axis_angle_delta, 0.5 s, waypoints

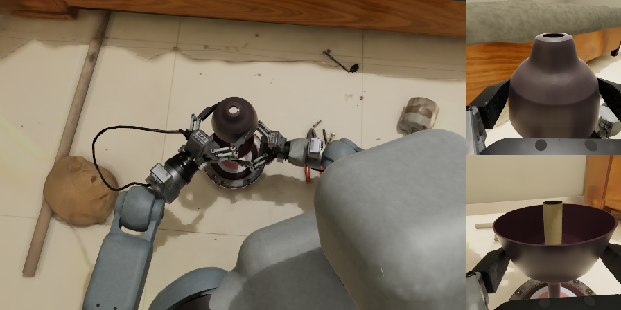R 367 50 204, 50 86 -12, 87 -50 0, 94. L 366 43 415, 47 -88 -11, -88 -47 1, 92. Camera 53 156 1364, 23 -8 -97, -34 -94 0

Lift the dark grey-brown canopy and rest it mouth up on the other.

right position: -0.3 -0.3 11.8; rotation: 0.71 -0.70 0.01 0.7; gripper: 7.8
left position: 0.0 0.0 0.0; gripper: 7.8
